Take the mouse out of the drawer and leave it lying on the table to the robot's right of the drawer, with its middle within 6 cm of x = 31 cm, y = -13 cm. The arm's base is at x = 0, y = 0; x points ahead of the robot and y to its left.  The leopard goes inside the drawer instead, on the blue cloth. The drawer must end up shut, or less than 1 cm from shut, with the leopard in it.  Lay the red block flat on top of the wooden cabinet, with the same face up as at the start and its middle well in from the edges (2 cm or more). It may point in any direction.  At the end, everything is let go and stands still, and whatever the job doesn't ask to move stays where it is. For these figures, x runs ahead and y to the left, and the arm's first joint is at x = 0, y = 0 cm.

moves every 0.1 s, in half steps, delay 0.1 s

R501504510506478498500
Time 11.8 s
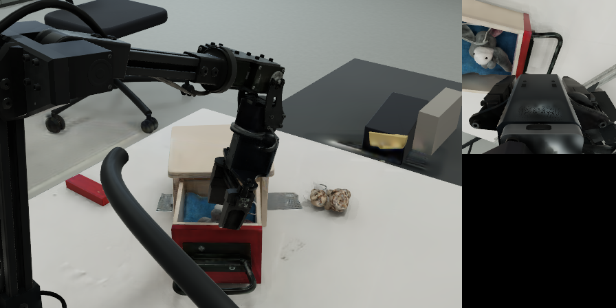C529 R497595384474595482475512596056

R499508518510456495500
R500510526512442495500
R498512534514432493500
R498514534515430491500
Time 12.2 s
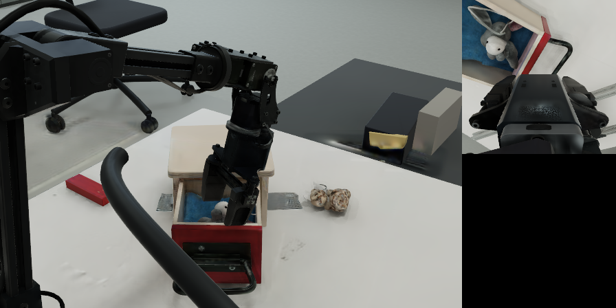C529 R497595387480597484448503585056

R496514534515430491500
R496516534513430491500
R496516532513430491500
R494518532513430491500
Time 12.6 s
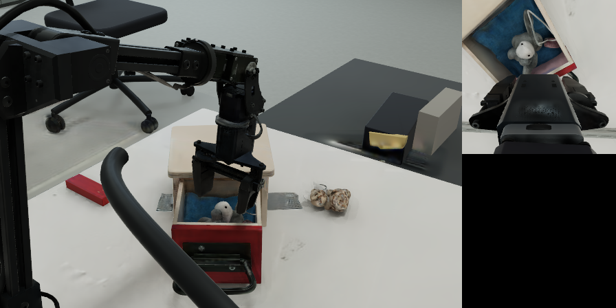C529 R498597394492599492413497550056

R496518530513430491500
R495514524510444493500
R495512518506460496500
R495512512502478498500
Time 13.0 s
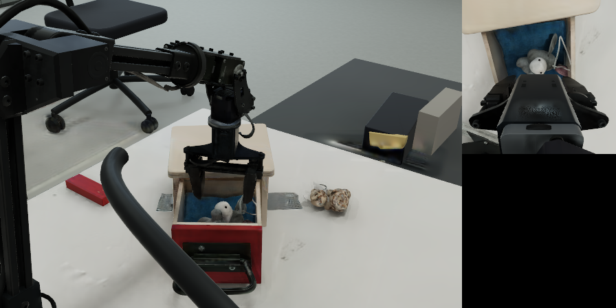C529 R498598400500600501400500510056

R494510504498492498500
R496508502
R496508502
R496508502
R496508502
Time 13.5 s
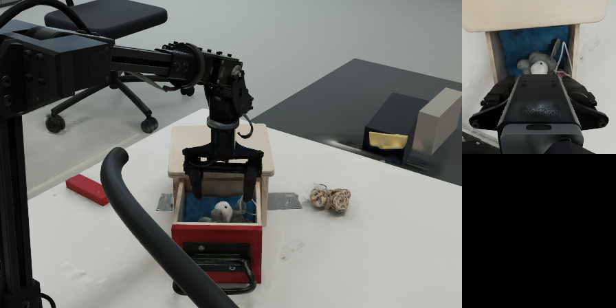C529 R498599400500600502400500505056

R498506502
hold
hold
hold
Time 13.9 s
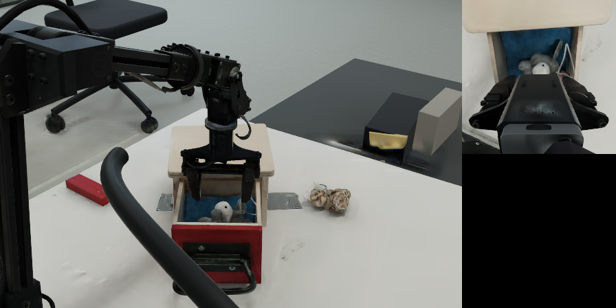C529 R498600401500600501400500503056

hold
R502516506
R501532514
R498550508
R498562504
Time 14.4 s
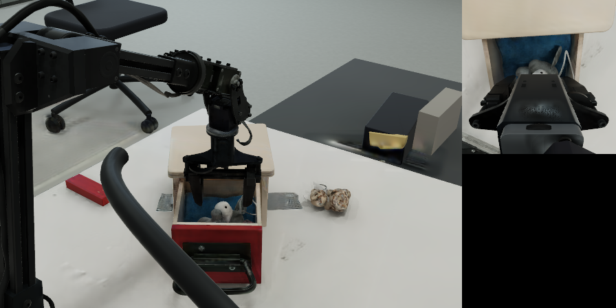C529 R498604403501600502400501502056

R498548500
R498532498
R500514498500500502494
R498506498500500502494
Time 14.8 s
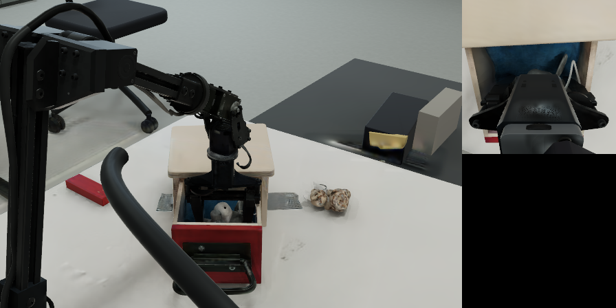C529 R498612403501600502400501502055

R498504498498500502488
R498504498498500502488
R500502498500502502488
R498502498500502502488
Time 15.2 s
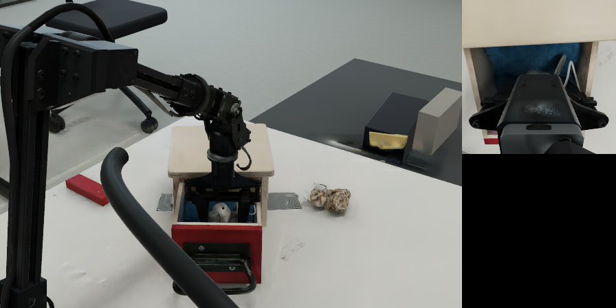C529 R498612403501600502400501502042

R500502498500500502488
R500502498498500500494
R500502498498502500494
R500488500500502500494
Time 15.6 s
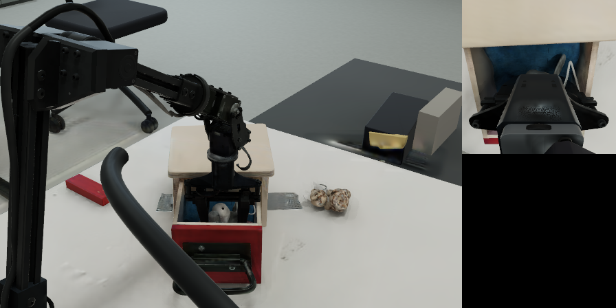C529 R498612403501600502400501502042

R500476502500500500504
R500450508
R503426510
R503424514
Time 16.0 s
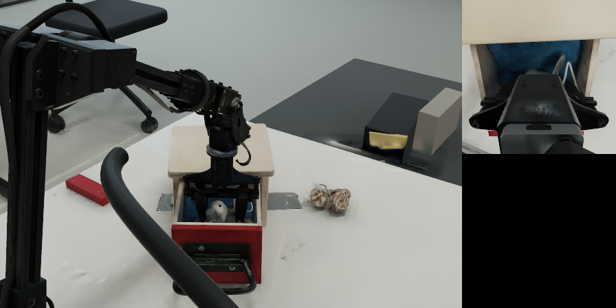C529 R498609403499600499400499501040

R505430514
R503450510
R502464508
R502474506
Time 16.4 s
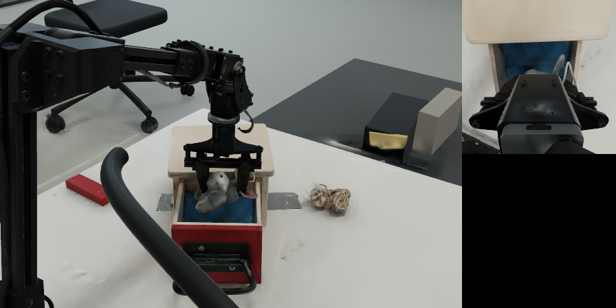C529 R498599404499600499400499501040

R502480506
R500484504502500498504
R500486504
R500484506
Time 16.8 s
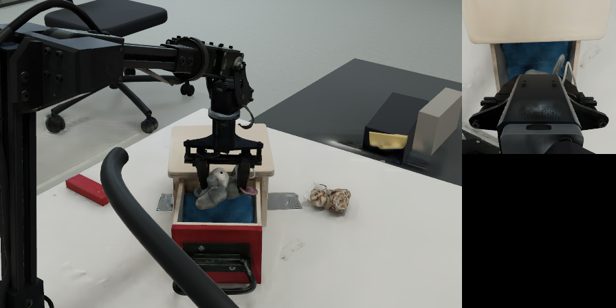C529 R498598404499600499400499501040

R500490504
R500494502
hold
hold
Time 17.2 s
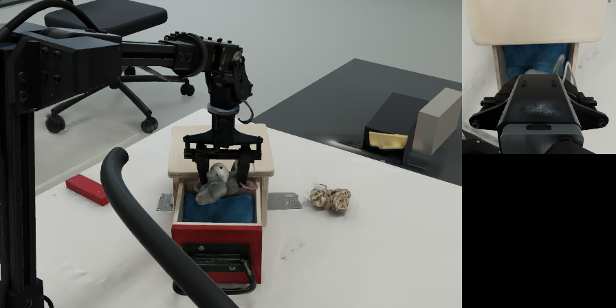C529 R498597405499600500400499500040

hold
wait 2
R509494489500494500500
R519490477500486500500
R547486451502472500500
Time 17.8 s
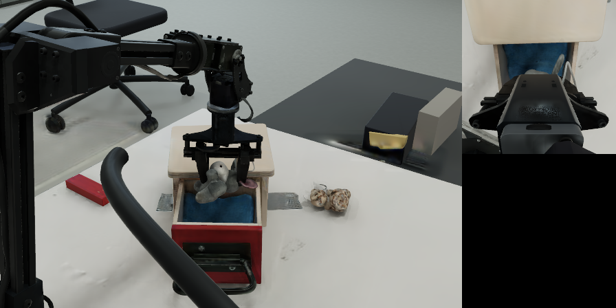C529 R498596405500600500400500498040

R574486425500464500500
R591510408500464500500
R594534400498460502500
R589564407498458502500
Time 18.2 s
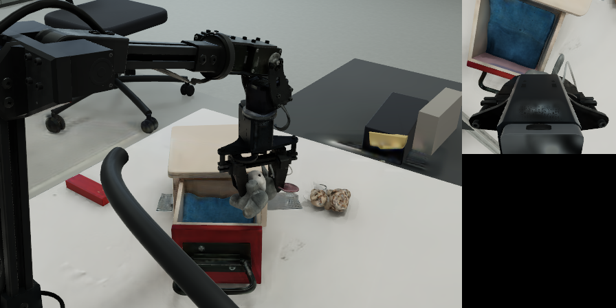C529 R511594393501600502407502463040

R583582415500460502500
R558598428498472504500
R543600443498482504500
R522588465498492504500
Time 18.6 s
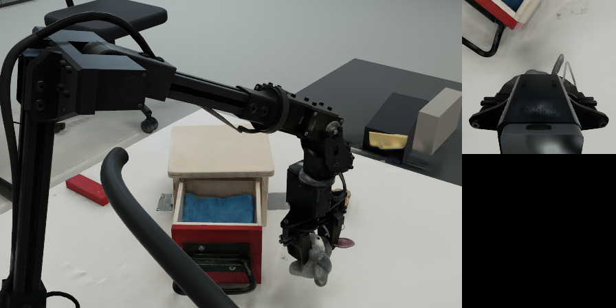C529 R526608379503600502422504437039

R507576480
R499554488
R497538490
R499522490500502502517
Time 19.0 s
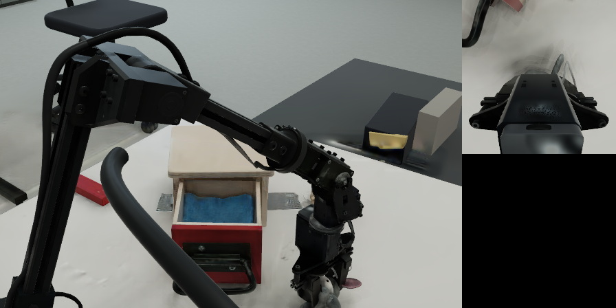C529 R529619377503600501424503435039

R497512490500502504517
R500508492500502502511
R500508492
R500508492
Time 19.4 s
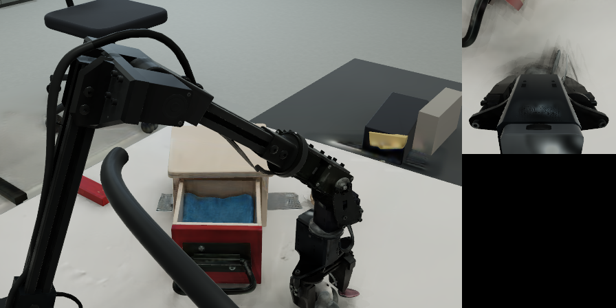C529 R529620377502600501424502435055

R500508492
R498508494
R498506498
hold
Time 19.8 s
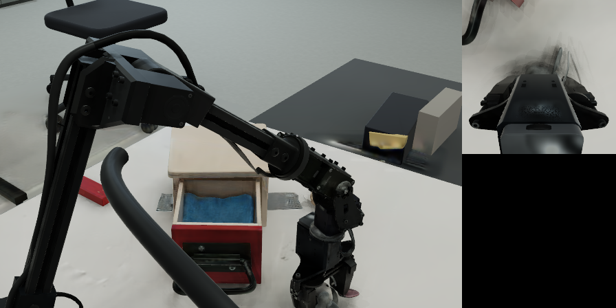C529 R529621376502600501424502436055

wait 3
R500486502
R500472504
R503446512
R505424520502498498500
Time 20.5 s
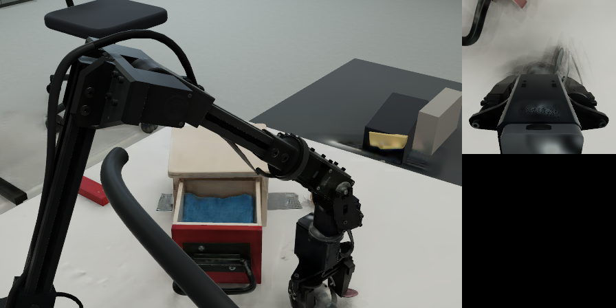C529 R528620375500600500423500436055

R515426557506488492500
R519436585509480487500
R513462613509472487500
R512482628507470490500
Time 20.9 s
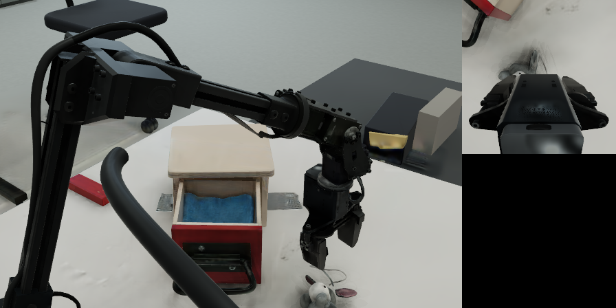C529 R532607385506600505428508431055

R512502632508468492500
R512510632507468490500
R510514630505470490500
R508516628505470490500
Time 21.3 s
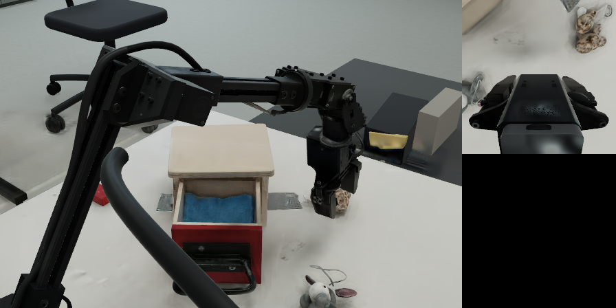C529 R538606410513598513443518420055

R505516614506472492500
R504514598504476492500
R502518572502482494500
R497526554500486496500
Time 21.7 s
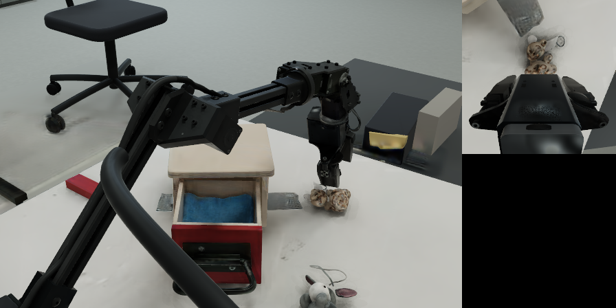C529 R541607430517596521458526413055

R494526530498492498500
R493520516
R493506510
R492496508
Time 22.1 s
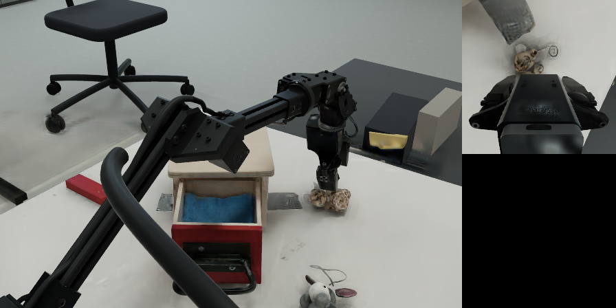C529 R542613435516596521461526411055

R492494508
R492492508
R492492508
R492492508
R494494506
R496494504
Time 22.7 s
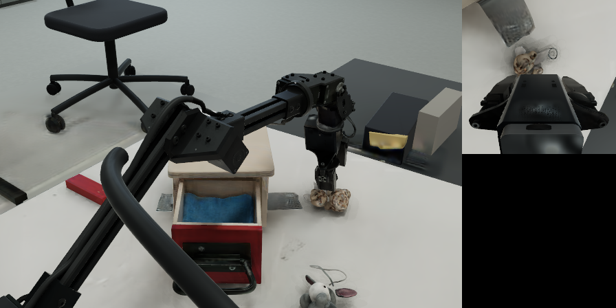C529 R541613435516596521462526411055

R500496502
hold
hold
hold
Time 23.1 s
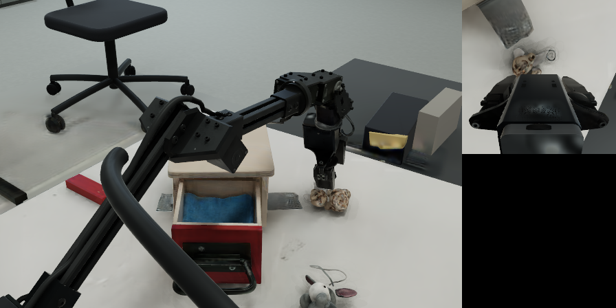C529 R541613436516596522462526411055

hold
R498514502
R498530502502500498500
R498544500
R498558496
R500546496
R498540494
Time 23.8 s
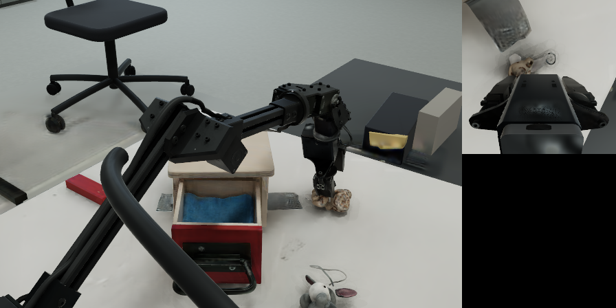C529 R541617437519595524463530412055

R496528494498502502494
R496524494498502502494
R498514496498500502488
R500508496498500500488
